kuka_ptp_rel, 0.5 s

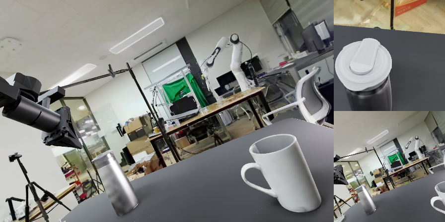R joints 13 105 117 -46 1 0, 479 111 301, 81 18 -57, 22 -98 1, 0. Camera 105 -343 274, 94 35 0, 32 -84 -45

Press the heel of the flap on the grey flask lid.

PTP_REL {A1 1.25, A2 7.02, A3 10.57, A4 -3.05, A5 -0.43, A6 -0.31}
